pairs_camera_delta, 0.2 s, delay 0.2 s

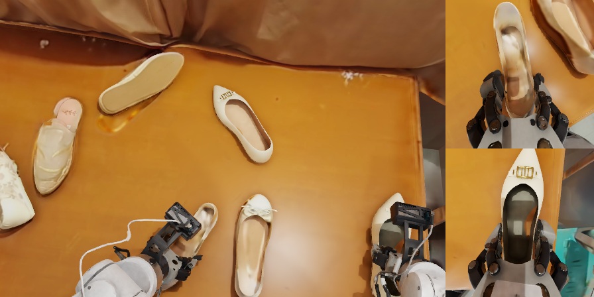R 359 221 853, 10 -8 99, 98 19 -8, 68. L -83 215 864, 39 -9 92, 75 61 -25, 61. Camera 911, 0 -38 -92

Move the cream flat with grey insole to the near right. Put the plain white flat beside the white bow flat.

R: position x=-1 y=+1 z=+5 rotation rx=+0.1 ry=+0.0 rz=+0.0 grip=-40 | L: position x=+1 y=+1 z=+4 rotation rx=+0.1 ry=+0.1 rz=+0.0 grip=-41
